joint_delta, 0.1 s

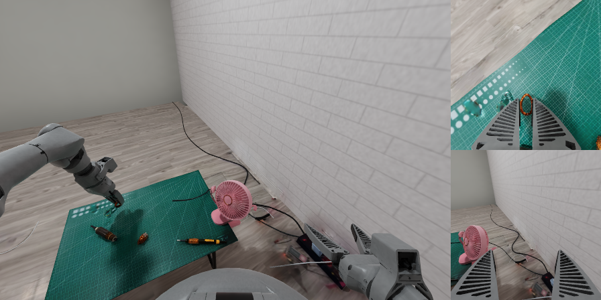R joints -124 4 11 -163 7 -20 8, 345 -265 240, 93 1 -37, 1 -100 -1, 119. L joints -6 57 55 -60 -37 65 -36, 583 496 63, 25 -5 -97, -22 -98 0, 24. Base. Camera 39 23 691, 84 0 -54, 1 -100 1

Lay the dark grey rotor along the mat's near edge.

R500500500500500500500501 L500500500500500500500494 B500500511
